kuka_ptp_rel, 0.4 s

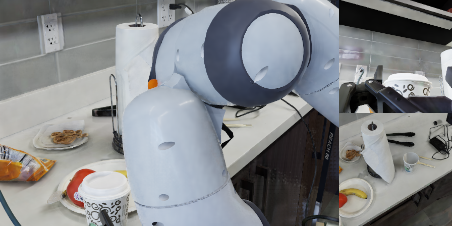R joints 34 51 18 -138 -95 32 8, 392 126 123, 62 -38 68, -53 -85 1, 89. Camera 113 639 499, 35 -87 -36, -93 -37 0

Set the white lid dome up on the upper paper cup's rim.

PTP_REL {A1 0.30, A2 -0.10, A3 -0.16, A4 0.02, A5 0.13, A6 0.18, A7 -0.07}
